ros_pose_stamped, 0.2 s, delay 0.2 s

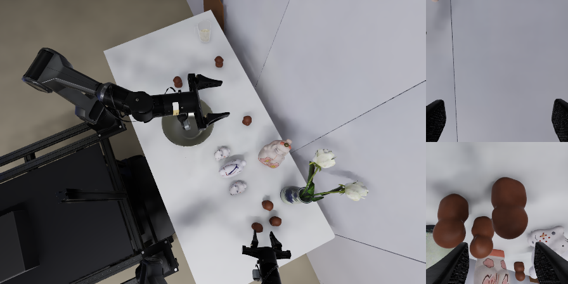R 387 -365 90, 31 57 -76, -87 50 2, 54. L 408 65 375, 95 -20 -23, 21 98 1, 88. Camera 279 -163 953, 10 21 -97, 91 -41 0
right_pose: {position: {x: 0.3869, y: -0.3653, z: 0.0902}, orientation: {x: -0.466, y: 0.815, z: 0.179, w: 0.295}}
right_gripper: {position: 0.0536}
left_pose: {position: {x: 0.4083, y: 0.0654, z: 0.3751}, orientation: {x: 0.086, y: 0.778, z: -0.063, w: 0.619}}
left_gripper: {position: 0.0875}

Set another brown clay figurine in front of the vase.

right_pose: {position: {x: 0.3833, y: -0.3637, z: 0.0957}, orientation: {x: -0.467, y: 0.815, z: 0.184, w: 0.291}}
right_gripper: {position: 0.0548}
left_pose: {position: {x: 0.4082, y: 0.0654, z: 0.3753}, orientation: {x: 0.086, y: 0.778, z: -0.063, w: 0.619}}
left_gripper: {position: 0.0883}
